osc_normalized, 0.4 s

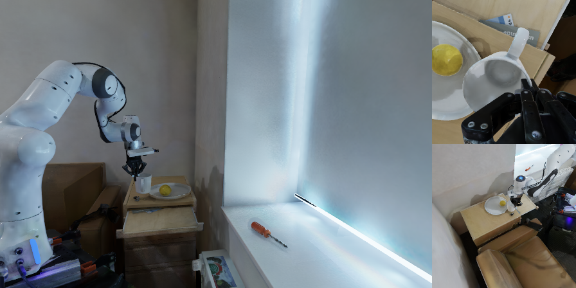R 600 312 170, 6 -2 -100, -96 27 -6, 6. Camera -208 -849 550, 79 60 -13, 61 -79 2

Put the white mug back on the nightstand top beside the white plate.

[0.090, 0.280, -0.006, 0.000, 0.000, 0.000, 0.99]
